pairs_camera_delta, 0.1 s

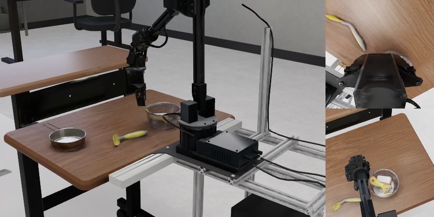R -63 -26 1285, 4 93 35, 1 -36 93, 42. Camera 524, 0 -94 -35

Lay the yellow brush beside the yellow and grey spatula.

position x=+32 y=-5 z=+22 rotation rx=-0.4 ry=-2.8 rz=+0.1 grip=+1
